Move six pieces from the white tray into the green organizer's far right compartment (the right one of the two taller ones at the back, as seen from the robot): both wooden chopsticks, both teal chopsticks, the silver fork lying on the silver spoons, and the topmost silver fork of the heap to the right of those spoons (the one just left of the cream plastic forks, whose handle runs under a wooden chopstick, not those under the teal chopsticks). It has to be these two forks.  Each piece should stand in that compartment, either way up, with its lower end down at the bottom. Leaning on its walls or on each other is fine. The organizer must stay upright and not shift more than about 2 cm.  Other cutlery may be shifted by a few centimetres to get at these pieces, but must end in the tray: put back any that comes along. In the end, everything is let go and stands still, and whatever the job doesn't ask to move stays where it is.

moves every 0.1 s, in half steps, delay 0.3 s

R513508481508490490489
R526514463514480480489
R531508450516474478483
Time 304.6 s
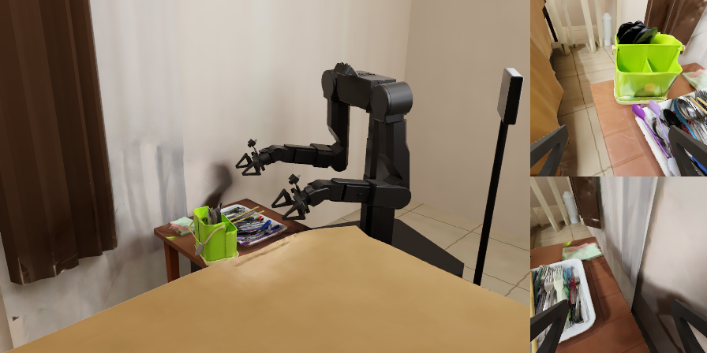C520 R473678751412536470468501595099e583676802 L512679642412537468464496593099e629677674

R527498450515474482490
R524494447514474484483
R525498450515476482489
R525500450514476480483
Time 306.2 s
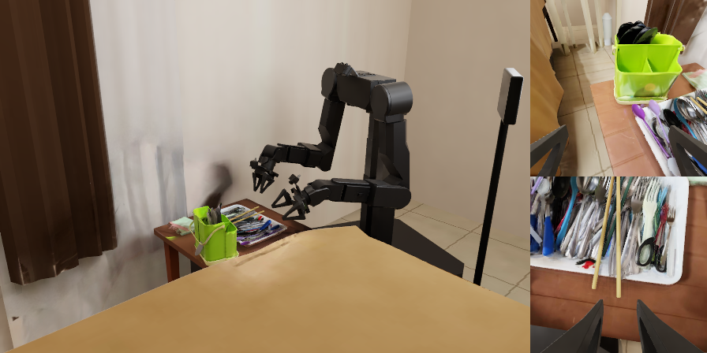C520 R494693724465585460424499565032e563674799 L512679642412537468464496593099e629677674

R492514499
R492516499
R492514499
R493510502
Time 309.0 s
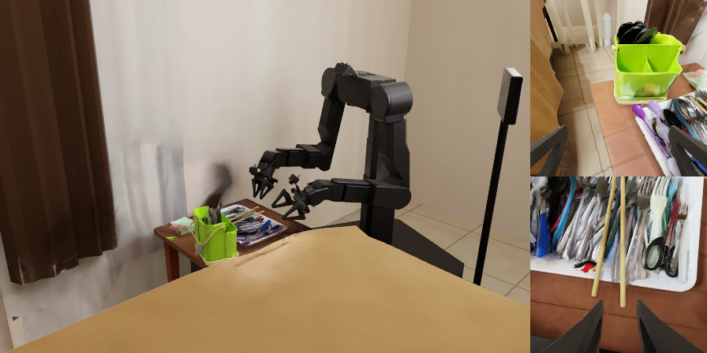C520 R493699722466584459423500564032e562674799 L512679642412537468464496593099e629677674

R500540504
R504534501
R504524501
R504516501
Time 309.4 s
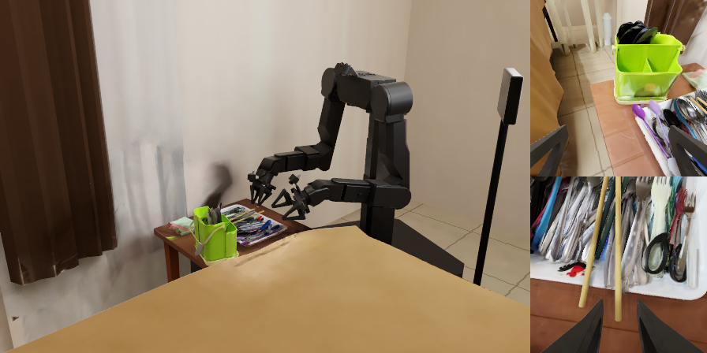C520 R491707722465584459423500564032e562674799 L512679642412537468464496593099e629677674

R504508500
R504504500
R504502500501500498468
R504502500501500498468
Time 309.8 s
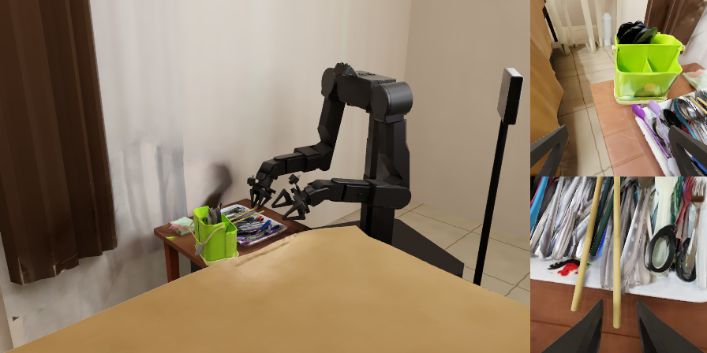C520 R491711722466585459424500564032e562674799 L512679642412537468464496593099e629677674

R503502499501500498482
R503502499500500500495
R503502497500500500495
R504502500501500498495
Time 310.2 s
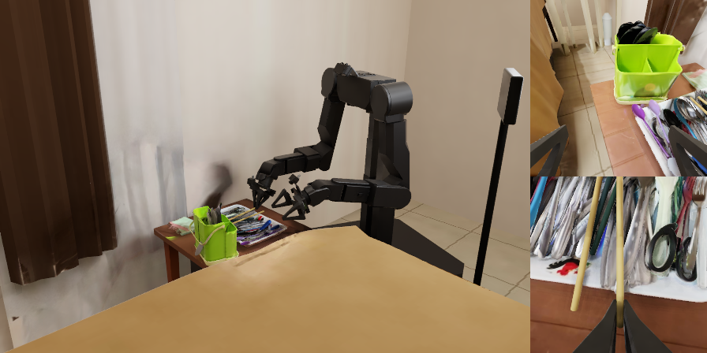C520 R491711722466585460424500564006e562674799 L512679642412537468464496593099e629677674

R506486500494498500495 L481490516512508496493
R506468500487496500495 L460482532526518493493
R511454504476492502495 L445462533527522495488
R512446509466488505495 L442458530527520495492
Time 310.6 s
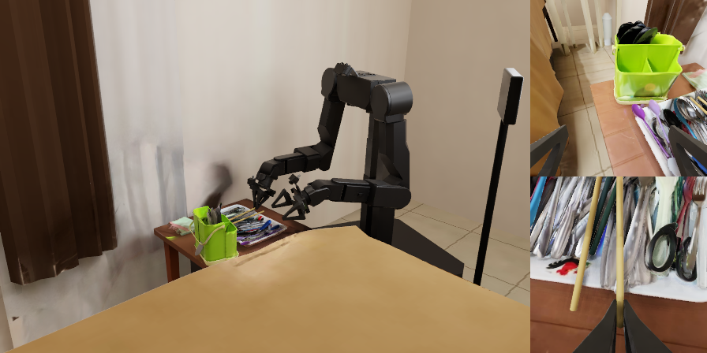C520 R491711722466585460423500564006e561674800 L512680643413539470465494594098e628677673

R516458508464486504495 L448468532528520493488
R512468502465488502495 L449474534528520493493
R502476477465488502495 L447476534528520493489
R494486464465488502495 L448476538531522492493
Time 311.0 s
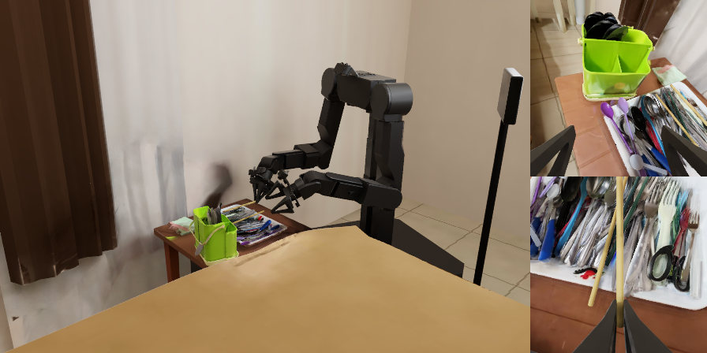C520 R492702721468575442418509556006e562673804 L503675651413548493479475594083e618677670

R486496452467486498495 L445476539531522490488
R476490444466486500495 L446476538531520492492
R478492445468488501495 L449478534529518491488
R486500452473490499495 L457486529524514492493
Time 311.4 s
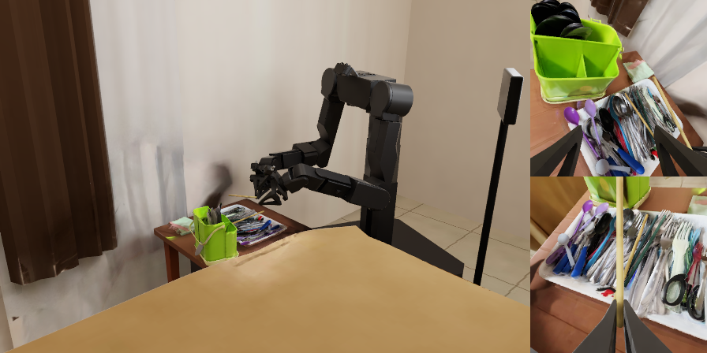C520 R492696716473556422412518544006e560671807 L494670658417552517491456590068e605675666

R494502457478492496495 L464488523519512494500
R498502471489496496495 L480496514512506496500e479488482
R498498476491496497495 L483496511510506495493e482488479
R500494472485494499495 L486498514508510495493
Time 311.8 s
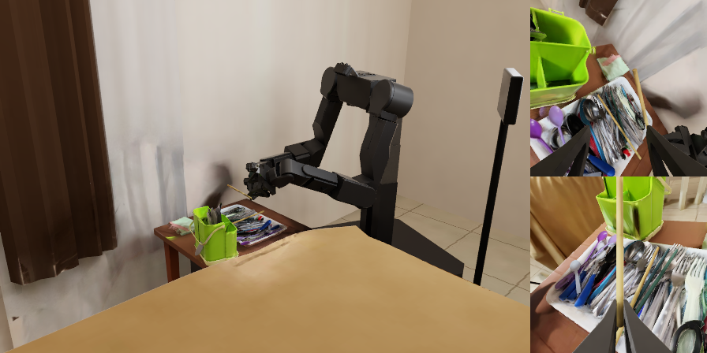C520 R487694707479537410408523531006e552670804 L486665665423552537500442581055e593672664

R496494471485496499495 L482492504508506496495
R499496474490496498495 L483494505507504498500
R502500477492496499495 L486496510510504497500e489488479
R502500477490496498495 L486496510508506496500e488488474
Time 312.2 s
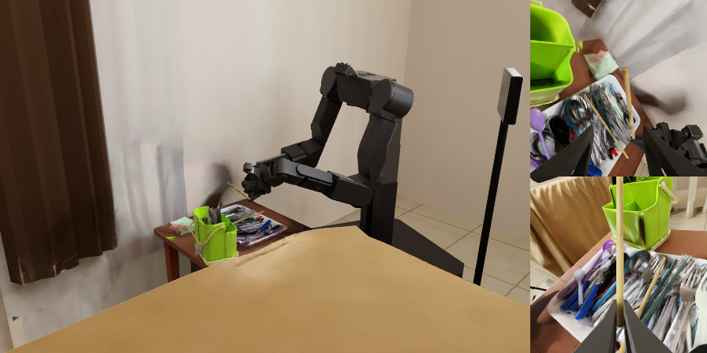C520 R486693703482530406407525526006e549669801 L482664668426550545502435576048e589670662

R500496477490496498495 L488498504501506496500
R499498478494496500495 L490498498505504498500
R502498484 L494500498
R504500489 L497502497
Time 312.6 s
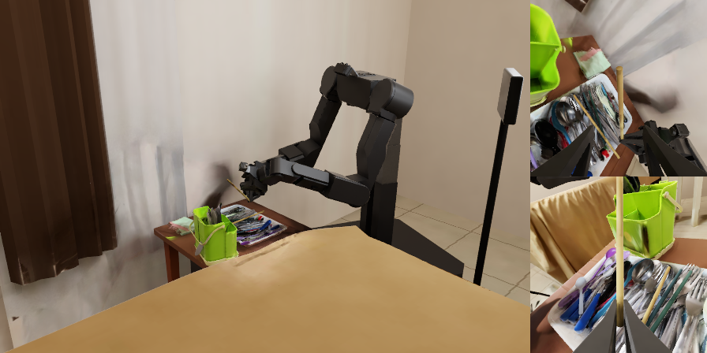C520 R485693701484524404406527522006e546669799 L480662671428549550504431572048e586669660

R506498489
R508498490
R506496489
R506496489
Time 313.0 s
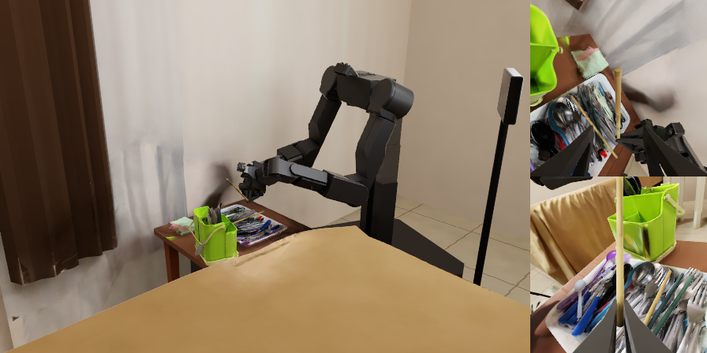C520 R484693699485523404406526521006e544668798 L479662671429548552504430571048e585668659

R508496490
R508496490
R506496489
R508496490
R506496489
R508496490
R506496489
R506496489
R506496489
R508496490
R506496489
R505498491
R505498493
R505498493
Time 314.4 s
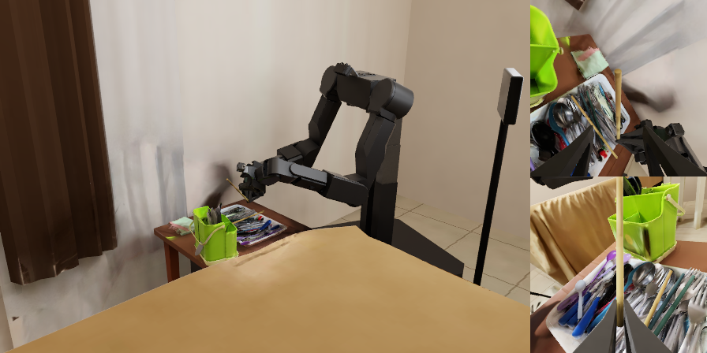C520 R485693699485522404406527521006e544668797 L479662670430548552504429571048e585668659

R505498493
R505498493
R505498493
R505498493
R504498495
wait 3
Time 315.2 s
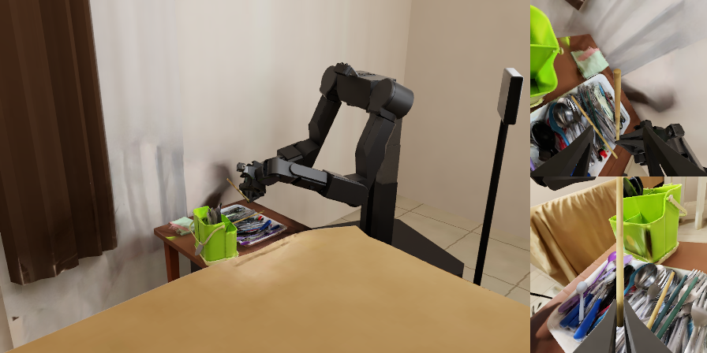C520 R485693698485522404406527521006e544668797 L479662670430548552504429571048e585668659

L479516516
L457530531
L459532536
L472524541501502496494
L478518530501502498494
L485510522500502500479e490496498
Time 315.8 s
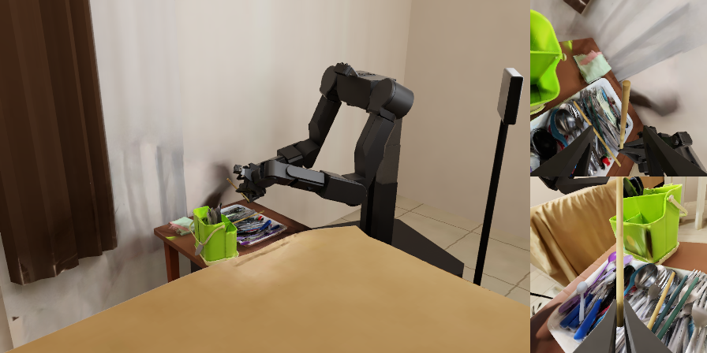C520 R485692698485522404406527521006e544668797 L474665671429548551504430571048e583667659

L491504520500502500482e495496496
L499502515500502500466
L499502502500500500477
L499502502500500500490
